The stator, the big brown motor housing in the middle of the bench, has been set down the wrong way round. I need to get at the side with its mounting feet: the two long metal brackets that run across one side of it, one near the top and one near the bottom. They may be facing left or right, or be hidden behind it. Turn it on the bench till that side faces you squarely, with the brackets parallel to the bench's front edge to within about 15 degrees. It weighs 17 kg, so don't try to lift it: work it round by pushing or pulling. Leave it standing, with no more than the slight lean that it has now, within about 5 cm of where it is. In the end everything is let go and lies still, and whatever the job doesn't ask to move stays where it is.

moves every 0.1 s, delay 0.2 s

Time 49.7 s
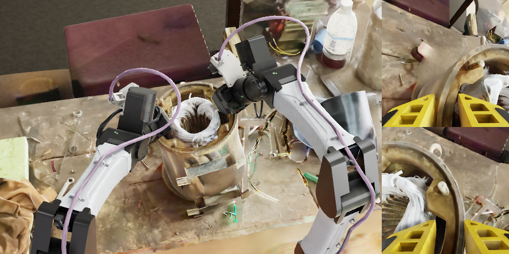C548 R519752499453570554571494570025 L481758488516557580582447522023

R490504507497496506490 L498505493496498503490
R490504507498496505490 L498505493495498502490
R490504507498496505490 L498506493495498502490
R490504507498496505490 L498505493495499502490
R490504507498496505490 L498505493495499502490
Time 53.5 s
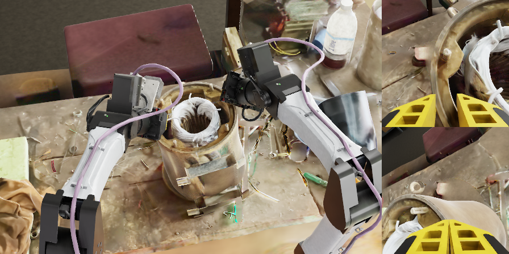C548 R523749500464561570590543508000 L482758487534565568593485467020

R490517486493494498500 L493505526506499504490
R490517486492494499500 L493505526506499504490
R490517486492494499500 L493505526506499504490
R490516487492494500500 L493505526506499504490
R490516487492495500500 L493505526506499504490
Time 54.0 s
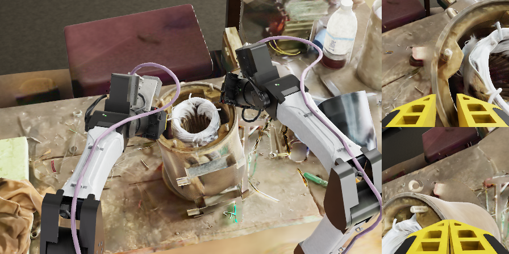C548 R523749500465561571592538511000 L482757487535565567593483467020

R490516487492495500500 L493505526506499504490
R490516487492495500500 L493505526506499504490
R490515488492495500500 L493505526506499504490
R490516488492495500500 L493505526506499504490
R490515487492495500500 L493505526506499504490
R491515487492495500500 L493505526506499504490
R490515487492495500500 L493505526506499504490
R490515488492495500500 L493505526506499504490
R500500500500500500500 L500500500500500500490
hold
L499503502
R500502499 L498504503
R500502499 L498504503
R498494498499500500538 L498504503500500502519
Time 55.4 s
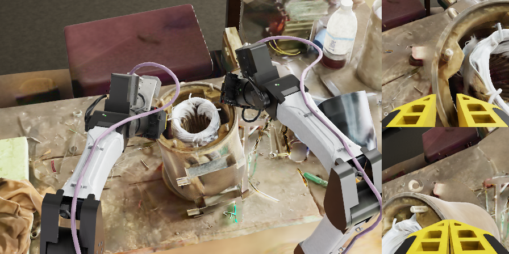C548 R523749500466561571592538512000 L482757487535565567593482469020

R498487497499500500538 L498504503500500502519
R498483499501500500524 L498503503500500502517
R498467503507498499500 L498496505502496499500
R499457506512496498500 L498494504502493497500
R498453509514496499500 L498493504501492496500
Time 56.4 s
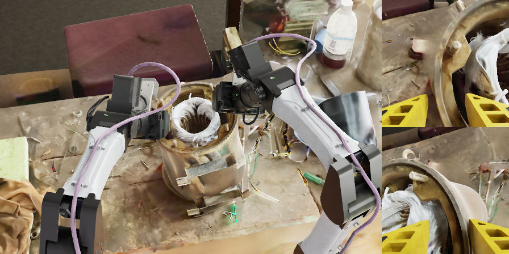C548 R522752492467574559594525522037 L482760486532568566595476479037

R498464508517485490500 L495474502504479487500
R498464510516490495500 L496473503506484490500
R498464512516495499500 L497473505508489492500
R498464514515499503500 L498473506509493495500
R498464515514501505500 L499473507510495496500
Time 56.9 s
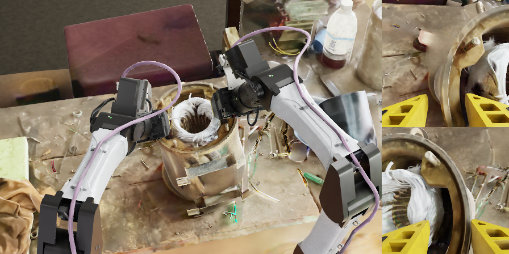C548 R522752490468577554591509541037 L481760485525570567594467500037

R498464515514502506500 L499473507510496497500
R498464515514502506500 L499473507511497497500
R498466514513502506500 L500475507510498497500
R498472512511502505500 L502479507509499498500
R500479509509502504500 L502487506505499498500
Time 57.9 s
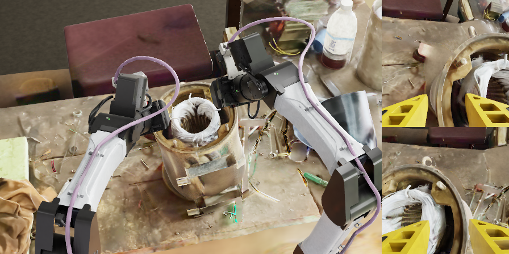C548 R521743493464569563590507544037 L480753487524563574593463502037

L500502500
L500502500
L500502500
R500502500 L500503500
R500502500 L500503500
R500503500 L500503499
R500503500 L501502499
R500503500 L501502499
R500502500 L500502499
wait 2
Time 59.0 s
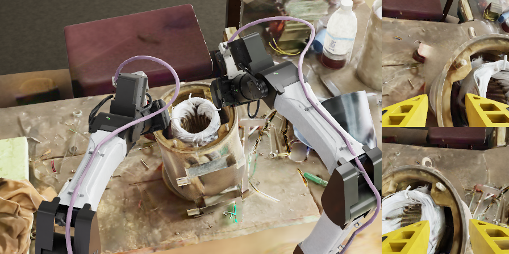C548 R521743494465569563590506544037 L480753487524563574593463502037

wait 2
R502509503500499500500 L501507500
R503517507500498500500 L502514501
R504525508 L503519502
R502526505499497501500 L502522502
R499518503501497502500 L503517502
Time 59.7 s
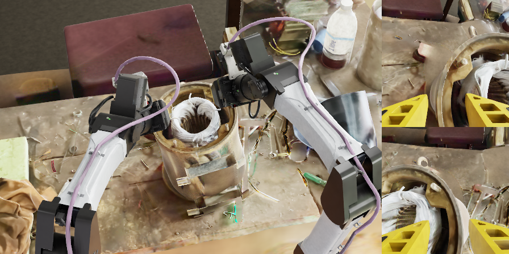C548 R522746495466569563590505543037 L480754487524563574593463502037

R497511502502497503500 L504512503
R497509502503498503500 L504510503
R498507501502498503500 L504510503
R499504500502499502500 L503509502
R499505499 L503509502
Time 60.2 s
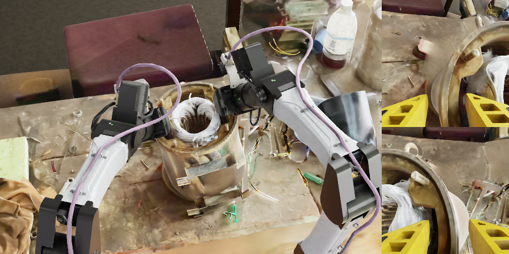C548 R523754497465571562590505544037 L481759487524564573593463502037

R499508498 L502510501
R500511498 L502512501
R500513497 L502512501
R499513497 L502512500
R499512496 L503512498
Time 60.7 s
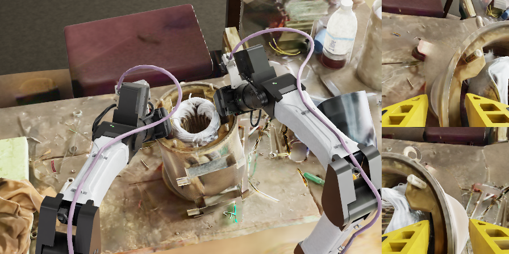C548 R523754498465568564590505544037 L481760488524562575593463501037

R498512495498498500500 L503512498
R498512495498498500500 L503513498
R498512495497498500500 L503512497
R498512495497498500500 L503512496
R499512494497498500500 L503512496497500500500
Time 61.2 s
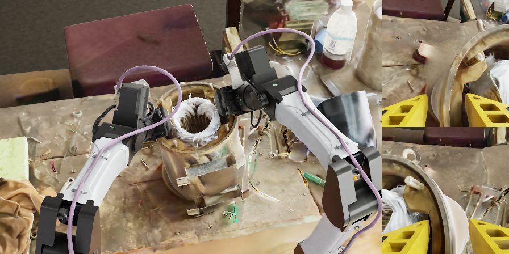C548 R523754498464567565590505544037 L481760489523561576593463502037

R499512495496498500500 L503512496496501500500
R499512495496498499500 L503512496496501500500
R500512495495499498500 L504512495496501501500
R501512495496500497500 L504512496496501501500
R501511495496500497500 L503512496496501501500
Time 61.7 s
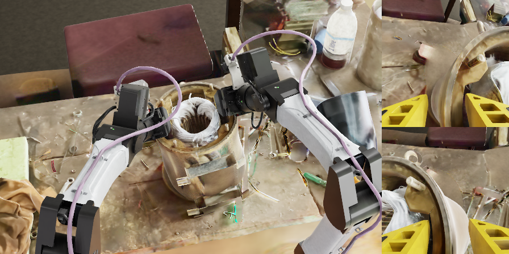C548 R523754498462565566589507545037 L480760489522560577593463502037

R501511496496500497500 L504512496496502500500
R501511496496500497500 L504512496496502500500
R501511496496500497500 L504512496496502500500
R501511496496500497500 L504512496496502501500
R501511496496500497500 L504512496495502501500
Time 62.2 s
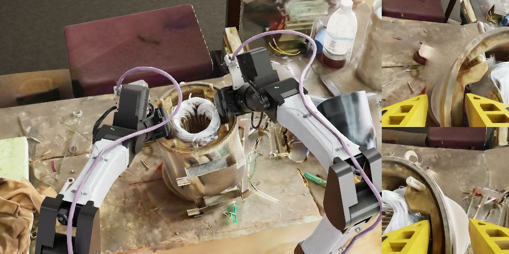C548 R523754498462565566589507545037 L480760489522560577593463502037

R501511496496500497500 L504512496495502501500
R501511496496500497500 L504512496495502501500
R501511496496500497500 L504512496495502501500
R501511496496500497463 L504512496495502501463
R501512496496500497462 L504513496495502501463
R508512498496502496479 L497513495495500502481
R507511497496500496479 L497513495495501502481
R506511497496500496479 L497513495495501502481
R506512497496500496490 L497513495495501502490
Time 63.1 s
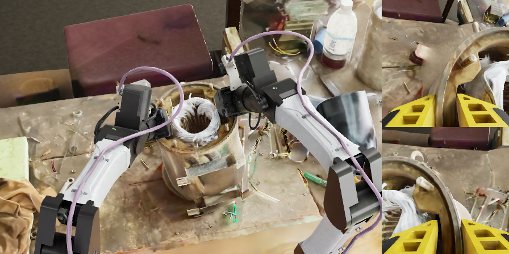C548 R521754498461565565589508546021 L482760489524559577592461501020

R506511497496500496490 L497513495495501502490
R507512497496500496490 L497513495495501502490
R507512497496500496490 L497513495495501502490
R506511497496500496490 L497513495495501502490
R506512497496500496490 L497513495495501502490
R507512497496500496490 L497513495495501502490
R507511497496500496490 L497513495495501502490
R506512497496500496490 L497513495495501502490
R506511497496500496490 L497513495495501502490
R506512497496500496490 L497513495495501502490
R506512497496500496490 L497513495495501502490
R506510497495504502490 L498512496498504507490
R505510497494508508490 L498511497502506511490
R504509497492511511490 L498511499503510516490
R503509497490515514490 L499510500504513521490
R503508496487519517490 L499510502504517525490
R502507496485523521490 L499510504505520528490
R502507495484526523490 L498510505505523529490
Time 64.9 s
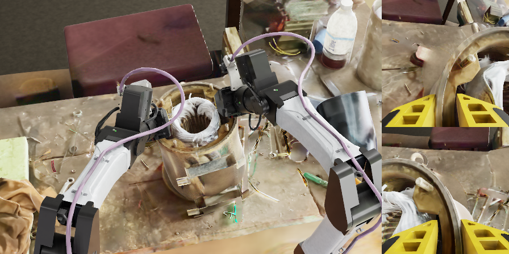C548 R521754498460564566589510544021 L482760489523558578593463500020

R502507495482529525490 L498511506505524529490
R503507494483528524490 L498510507504523525490
R503507494484527522490 L498510507504521521490
R503507493485526521490 L498510508503520518490
R503507493486526521490 L498510509504519516490
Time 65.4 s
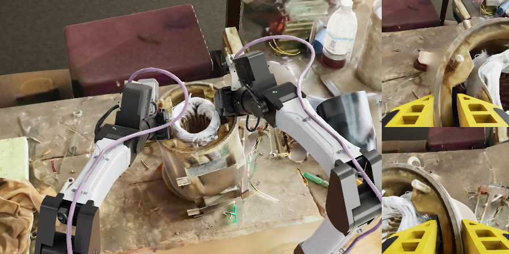C548 R521754497462563568592515537023 L483759490525558578596477487021

R504507494486526520490 L498510510504519515490
R504507494487526520490 L498510511504519515490
R504507494487526520490 L498510511504519515490
R504507494487526520490 L498510512504519515490
R504507494488525520490 L498510512505518515490
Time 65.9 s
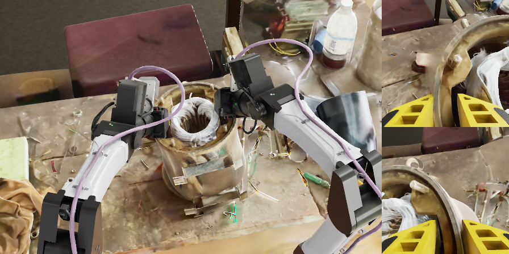C548 R521754497467563571594517529024 L483759491530559575595478479022

R504507494488525520490 L498510512505518514490
R500500500500500500490 L500500500500500500490
R500500500 L500500500500500500490
L500498494
L499501495
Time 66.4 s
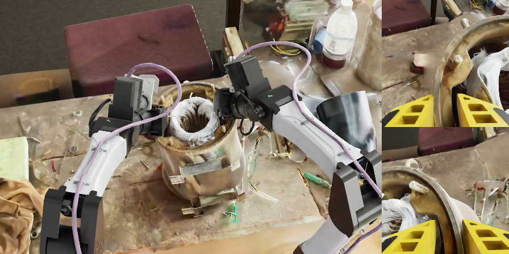C548 R522754496470563572595518524024 L482759492533559574594477477021

L499501495
L500501495501502502490
L500501495501503503490
R500500500499501502514 L500501495500503503519
R500499500499502502514 L500500495500503503519
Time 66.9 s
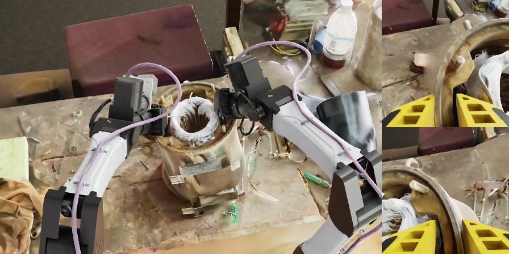C548 R522754496470563572595517525024 L482759492532559575595475479019

R498489499499502502513 L498491495500503503517
R492478497 L503480494499503499500
R494464494 L498467490498501498500
R496451492500500502500 L492455489498499498500
R512453491500501501500 L478452488499494499500
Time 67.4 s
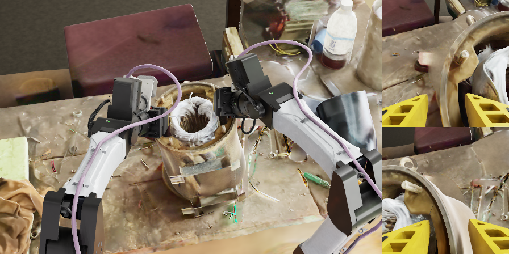C548 R523754496473566570596516522037 L481759490530562573595481477037

R530459493501503500500 L464455486499490501500
R538471491500504499500 L458466485497488502500
R544474491500504498500 L456473483496487503500
R543468490502502499500 L456475482495488504500
R541467491503501499500 L457475482496488504500
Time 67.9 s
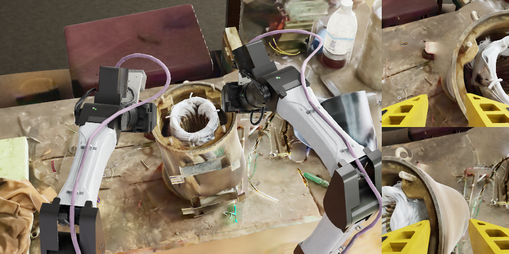C548 R528749492475574563597514522037 L474751484527568568596481480037

R541468490503501498500 L456473482497487505500
R539470490503500498500 L457474482497488505500
R537471491504500497500 L458476483497488505500
R526471494506499498500 L468478489499490504500
R520470495507499499500 L473481492500491504500
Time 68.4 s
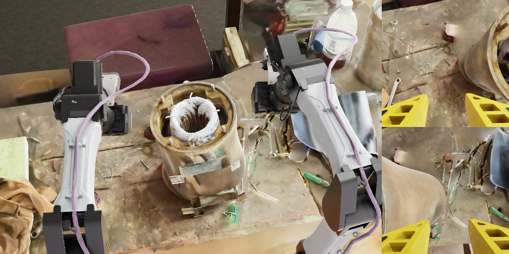C548 R546749487482582554598510516037 L458748475515579560599486493037

R518470497508499499500 L474483494500491504500
R520470499509501499500 L473483497501490504500
R518472500509501499500 L473482499502490504500
R514472501509500499500 L477482500502491504500
R512471502510500499500 L478482501503491504500
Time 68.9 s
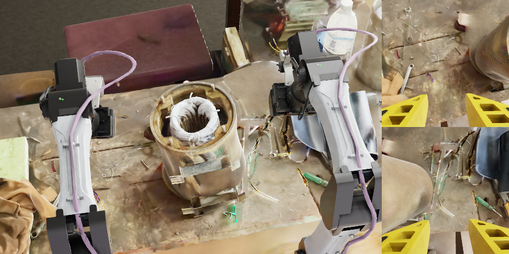C548 R555749484485586548598508516037 L451747470510583554599489498037

R511471503510501499500 L479482502504491504500
R511473504510501499500 L479483502504491504500
R512474504510501499500 L479482503504491504500
R511474505510501500500 L480482504504491503500
R508474506510501500500 L483483506505492503500
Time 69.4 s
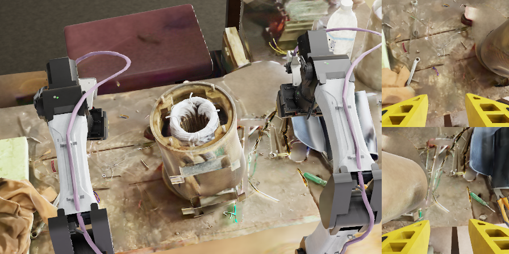C548 R559748483486587546598507517037 L448746467507586551600492501037

R504474506511501500500 L485484506506492503500
R502475507511501500500 L486484507506492502500
R503475508511502500500 L486483507506492502500
R503475508511502500500 L487483507506492502500
R502478507510502500500 L487483508507493502500
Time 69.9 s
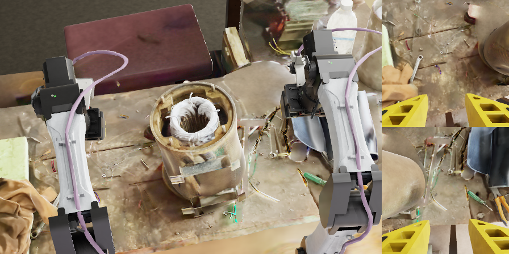C548 R561747482486588546598507517037 L446746467506586550600493502037

R502484505508502500500 L489486507506493502500
R503490504506502500500 L492491506504495501500
R503494503504502500500 L496494505503497501500
R502497503 L498496504
R501499502 L499499502
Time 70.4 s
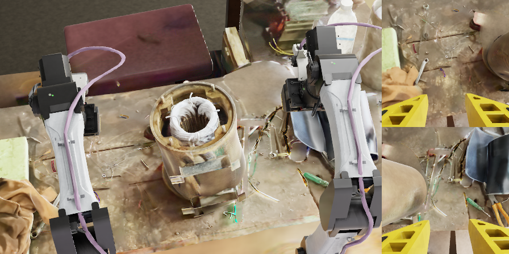C548 R561742483486584553598506518037 L443742468501584554600494506037

hold
hold
hold
hold
hold
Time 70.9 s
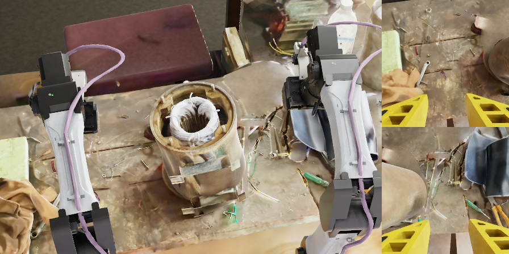C548 R561741484486583555598506517037 L443742469500583555600495508037

hold
hold
hold
hold
hold
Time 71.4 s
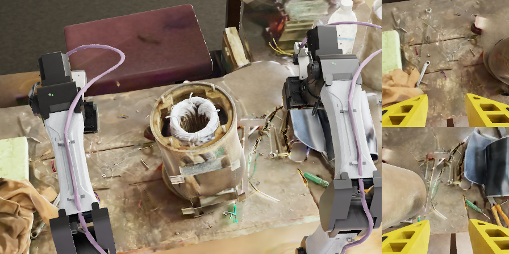C548 R561741484486583555598506516037 L443742469500583555600495508037

hold
hold
hold
hold
hold
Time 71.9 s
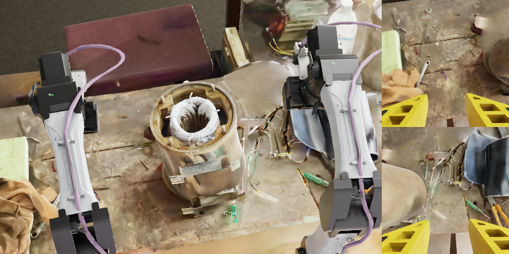C548 R561741484486583555598506516037 L443742469500583555600495508037

done
